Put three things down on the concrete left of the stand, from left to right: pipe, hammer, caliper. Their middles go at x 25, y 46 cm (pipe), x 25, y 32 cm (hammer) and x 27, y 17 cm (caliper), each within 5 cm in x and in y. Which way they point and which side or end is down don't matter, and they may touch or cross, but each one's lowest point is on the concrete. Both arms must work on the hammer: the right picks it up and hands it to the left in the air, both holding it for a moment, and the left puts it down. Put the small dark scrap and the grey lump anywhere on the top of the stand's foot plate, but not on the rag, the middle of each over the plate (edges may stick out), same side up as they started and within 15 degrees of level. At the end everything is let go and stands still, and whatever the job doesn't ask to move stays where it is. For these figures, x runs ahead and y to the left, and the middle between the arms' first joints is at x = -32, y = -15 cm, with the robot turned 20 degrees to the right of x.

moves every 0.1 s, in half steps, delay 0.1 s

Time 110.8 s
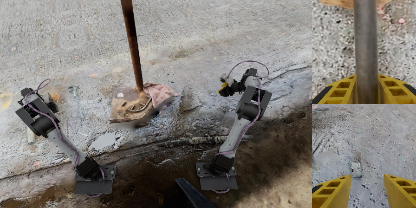C557 R601713420447572545558492581046 L335723377484594530590502543023

R486522461475500509500 L508522497
R484520462475500511500 L508522497
R484520462475500511500 L509520495
R484520462475500511500 L506512497
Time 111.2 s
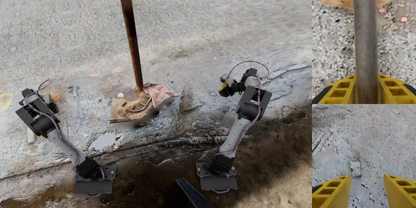C557 R601714420447572545558492581046 L335725377483594530590503543023

R484518462477500511500 L505510493
R486514465481500508500 L507508493
R489508473485500508500 L507508493
R492506479489500505500 L507508493496498496490
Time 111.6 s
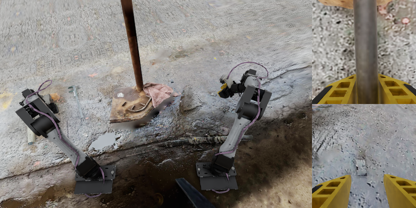C557 R600716418446573541558498581046 L335725378482593531590504543023

R494504485492500503500 L507508493
R495502491 L507508493
R498500496 L507508493
L507508493
